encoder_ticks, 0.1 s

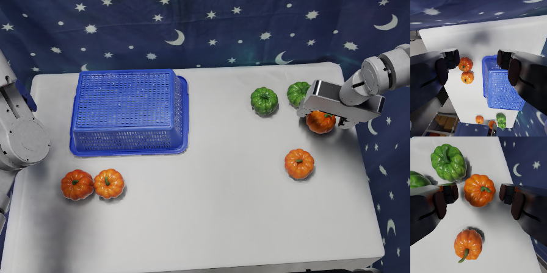R joints 31 96 85 96 -9 8 35, 526 -351 52, 29 -13 -95, -41 -91 0, 101. L joints 11 98 62 59 -141 137 -59, 480 439 196, -13 -5 -99, 98 -14 -12, 101. Camera 66 21 1018, 40 -3 -92, -7 -100 0
2402,3136,3017,3142,1940,2144,2443,101,2176,3164,2756,2720,443,3608,1375,101

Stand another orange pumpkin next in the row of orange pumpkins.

2378,3140,3013,3132,1943,2132,2446,101,2179,3165,2754,2722,443,3607,1372,101
